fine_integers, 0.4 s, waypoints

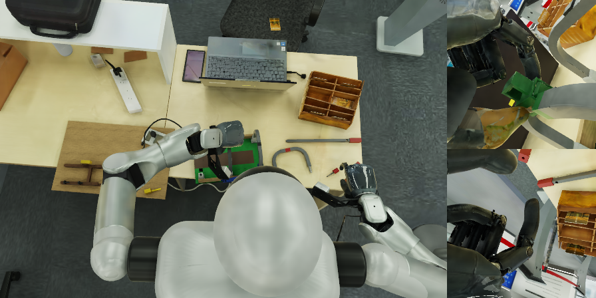R 291 -341 189, 42 5 -91, 90 12 42, 29, tips 27 109 126, 18 144 135, 2 107 74, -19 110 78, -39 109 74. L 417 35 149, 44 14 -89, -31 95 -1, 18, tips 55 -116 112, 56 -140 128, 28 -105 67, 7 -114 72, -12 -119 68. Camera -21 46 1323, 33 1 -94, 3 -100 0
29059,-34064,18872,18572,21123,4595,2887,2698,10859,12616,1804,14357,13538,198,10716,7406,-1950,11012,7757,-3949,10867,7430,41740,3484,14909,-4182,26289,959,1760,5547,-11557,11179,5619,-14026,12776,2834,-10487,6743,723,-11399,7181,-1246,-11920,6791

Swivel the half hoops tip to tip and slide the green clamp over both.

29058,-34071,18854,18642,21041,4569,3360,2710,10901,12591,1803,14278,13515,198,10716,7405,-1950,11012,7757,-3949,10867,7430,41717,4284,14909,-2332,26434,574,0,5547,-11548,11185,5620,-14027,12776,2834,-10487,6742,723,-11399,7181,-1246,-11920,6791
